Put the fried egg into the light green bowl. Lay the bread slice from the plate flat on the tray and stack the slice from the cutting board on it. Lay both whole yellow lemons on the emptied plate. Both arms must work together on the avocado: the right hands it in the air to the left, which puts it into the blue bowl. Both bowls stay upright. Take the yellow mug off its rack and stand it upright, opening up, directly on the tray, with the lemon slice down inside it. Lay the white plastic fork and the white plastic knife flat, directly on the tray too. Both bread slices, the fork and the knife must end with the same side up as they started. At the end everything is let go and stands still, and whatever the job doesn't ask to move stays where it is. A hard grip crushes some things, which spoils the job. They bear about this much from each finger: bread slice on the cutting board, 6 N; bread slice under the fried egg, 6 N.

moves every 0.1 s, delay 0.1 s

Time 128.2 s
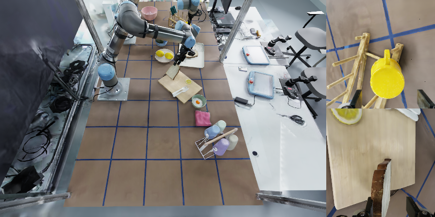C561 R522724485460584464437446444050 L561719644499586551481550415078

R490497491509500490500
R490498491509500490500
R491498492508500491500
R491498492507500491500
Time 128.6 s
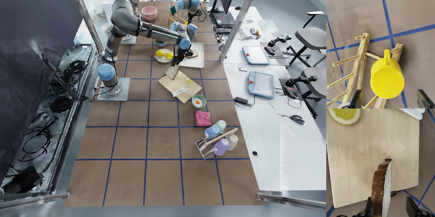C561 R519723483467589470434455440050 L561719644499586551481550415078

R492498493507500492500
R492499493506500493500
R493499494506500493500
R494499494505500494500
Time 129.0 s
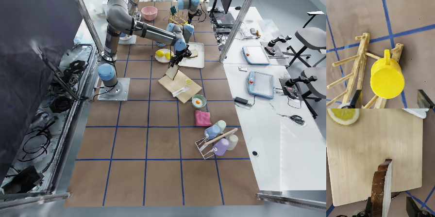C561 R517723481473593475431463438050 L561719644499586551481550415078

R494499495505500494500
R495499495505500495500
R495499496504500496500
R496499496504500496500
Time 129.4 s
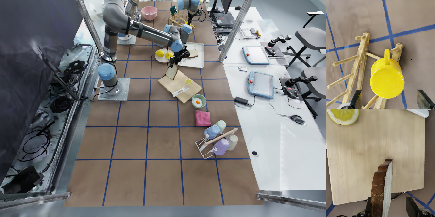C561 R516723480477595479429469436050 L561719644499586551481550415078

R496499497503500496500
R497500497503500496500
R497500497503500497500
R497500497503500497500
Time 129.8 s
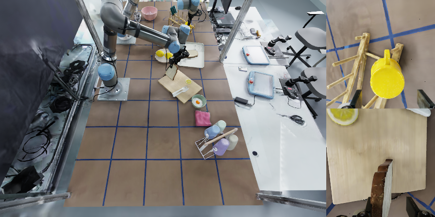C561 R515723480479596482429472436050 L561719644499586551481550415078

R497500497503501497500
R497499497503501497500
R497499497503500497500
R496499497503500497500
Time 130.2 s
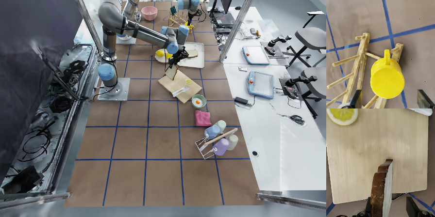C561 R515723479482597484428476435050 L561719644499586551481550415078

R496500497503500496500
R496500497503500496500
R497500497502500497500
R498499498
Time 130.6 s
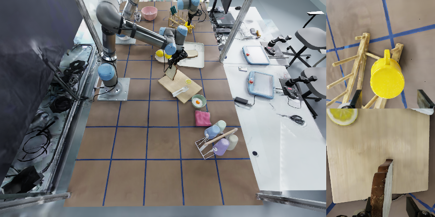C561 R514724478484598486427479435050 L561719644499586551481550415078

R499499498
hold
hold
hold
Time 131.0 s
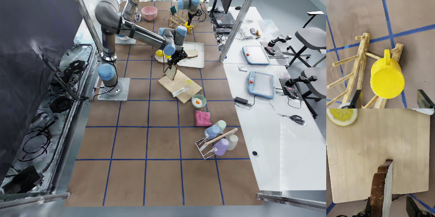C561 R514723478486598487427481434050 L561719644499586551481550415078

hold
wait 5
R500500501500500500460
R500500500500500500460
R500500500500500500460
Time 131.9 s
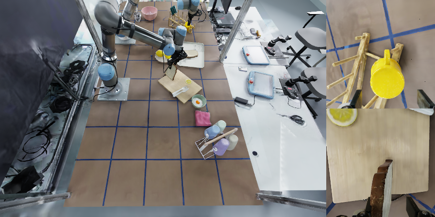C561 R513723478486598487427481434050 L561719644499586551481550415078

hold
R500500500500500500474
R500500500500500500489
hold
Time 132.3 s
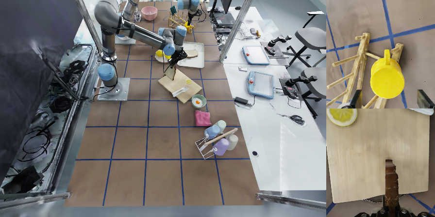C561 R513723478486598487427481434010 L561719644499586551481550415078

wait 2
R500498500
R500496501
R500494501
R500493501
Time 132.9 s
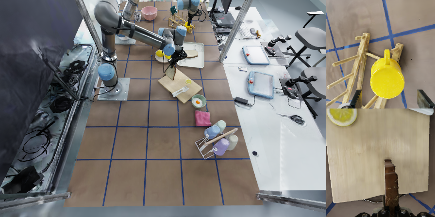C561 R513723478486598487427481434009 L561719644499586551481550415078

R499488499503500497500
R497485498506500493500
R496482496509500489500
R494480494511500487500
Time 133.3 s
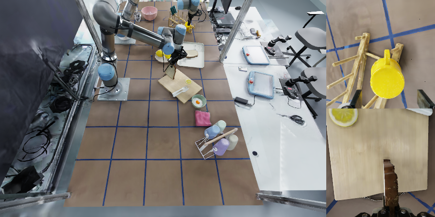C561 R513720478488599489427484434009 L561719644499586551481550415078

R495481495511500487500
R496486496508500491500
R498491497506500494500
R499495498503500497500
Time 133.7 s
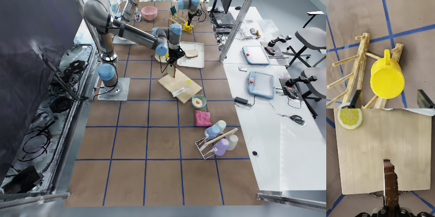C561 R512716477498600498426497433009 L561719644499586551481550415078

R499498499
hold
hold
hold
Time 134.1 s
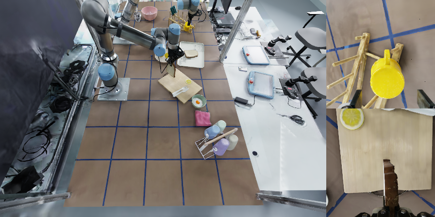C561 R512715476500600500426500433009 L561719644499586551481550415078

hold
R501500500
R504499501500497499500
R509498504500493499500
R514497507500489499500
R521496511500484498500
R526495516499479498500
R532494520499474498500
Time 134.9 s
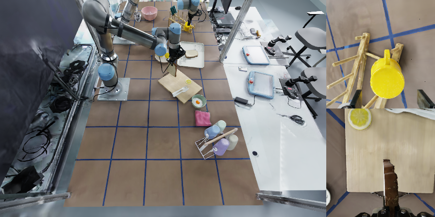C561 R514715478501600500431501428009 L561719644499586551481550415078

R537493523499470497500
R541493527498466497500
R544493531498462497500
R547493535497459496500
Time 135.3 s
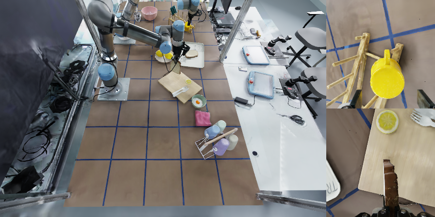C561 R523713483503600500450501413009 L561719644499586551481550415078

R550494539497456496500
R552494542497453496500
R553495546496451496500
R553496550496449495500
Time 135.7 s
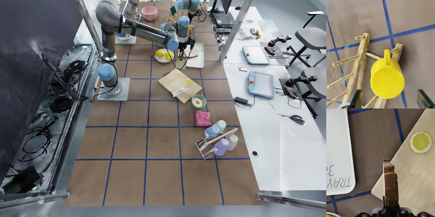C561 R534711492507600499484501401009 L561719644499586551481550415078

R552498553495448495500
R551499556494447495500
R550500559494447495500
R549501561493447494500
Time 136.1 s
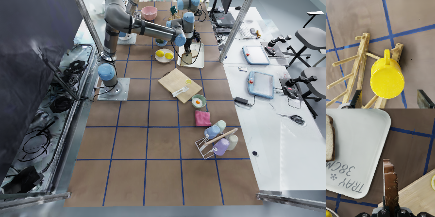C561 R547710504511599500526497404009 L561719644499586551481550415078

R546503562493447494500
R543504563493447494500
R540505564492448494500
R537506564492449494500
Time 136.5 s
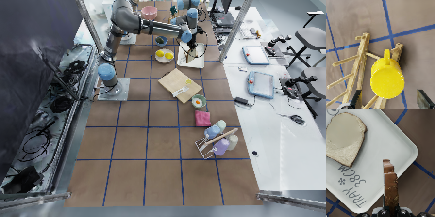C561 R558710518516599500565490425009 L561719644499586551481550415078

R534507564492451494500
R530508562492453494500
R527508560492455495500
R523509557492458495500
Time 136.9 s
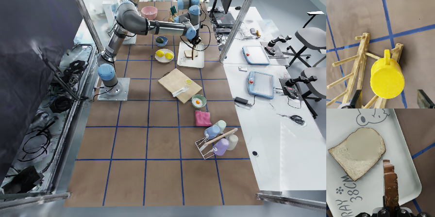C561 R565711532520598502587483454009 L561719644499586551481550415078

R520509554492461495500
R516509550493464495500
R513509545493468496500
R511508539494472496500
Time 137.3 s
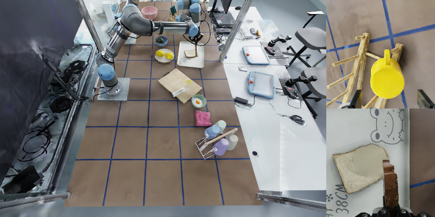C561 R571713546524597503597476490009 L561719644499586551481550415078

R509507533495477497500
R506506526496482497500
R504505519497487498500
R502504513498492499500
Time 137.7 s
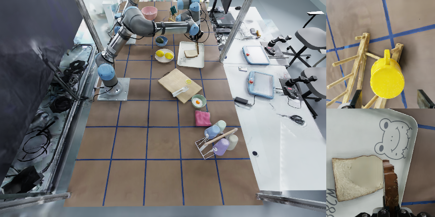C561 R573714554526596505596473511009 L561719644499586551481550415078

R502503508499495499500
R501503505
R500503503
R500502502
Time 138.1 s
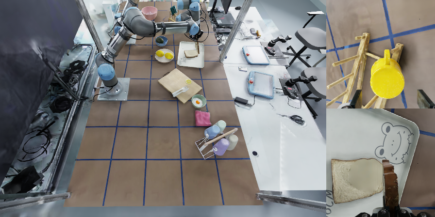C561 R574715557527596505595472517009 L561719644499586551481550415078

R500502502
R499503502
R499503502
R499503502
R499503501
R499503501
R500503501
R500503501
R500502501
hold
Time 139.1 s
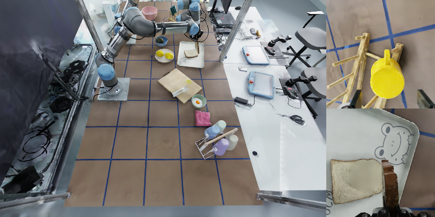C561 R574715557527596505595472517009 L561719644499586551481550415078

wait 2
R500504501
R500506500
R500508500
R500509500
R499510500
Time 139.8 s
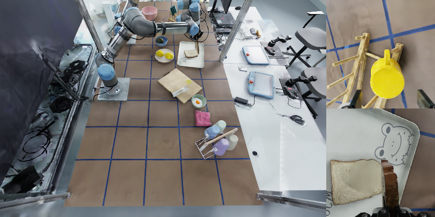C561 R574716557527596505595472517009 L561719644499586551481550415078

R499510500
R499509500
R500509500
R500508500
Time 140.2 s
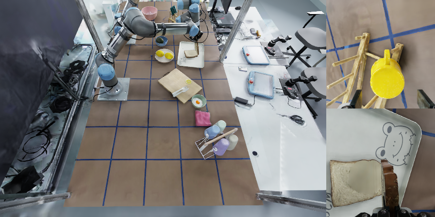C561 R574718557527596505595472517009 L561719644499586551481550415078

R500507500
R500507500
R500506500
R499506500
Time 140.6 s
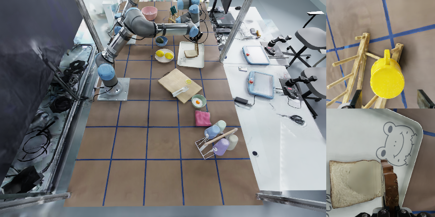C561 R574719557527596505595472517009 L561719644499586551481550415078

R499506499
R499506499
R500506500
R500506500
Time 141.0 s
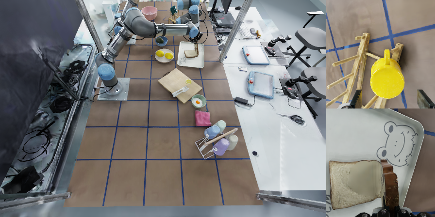C561 R574720557527596505595472517009 L561719644499586551481550415078

R500506500
R500506500
R500505499
R500504499
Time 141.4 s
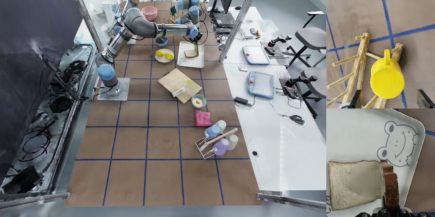C561 R574721557527596505595472517009 L561719644499586551481550415078

R500503499
R500503499
R500502499
R500502500
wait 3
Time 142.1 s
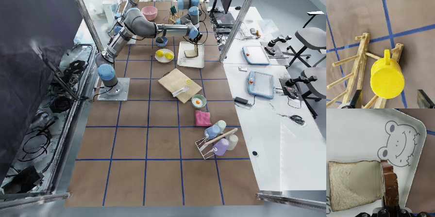C561 R574722557527596505595472517009 L561719644499586551481550415078

R501500500500500500528
R502500500500500500528
R497500499501500495528
R492500498502500490527
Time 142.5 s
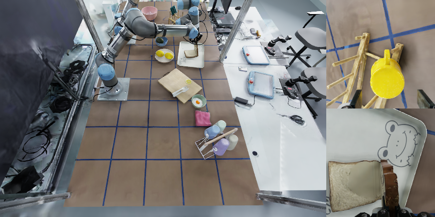C561 R574723557527596505595472517009 L561719644499586551481550415078

R486501497502500485512
R482499497503500481500
R480500497503500479500
R479501496504500479500
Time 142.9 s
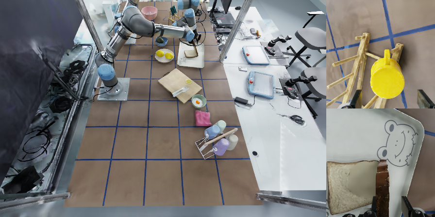C561 R572724557535593506592464517037 L561719644499586551481550415078

R478502496504500478500
R478503496504500478500
R479504496504500478500
R479504497504500478500
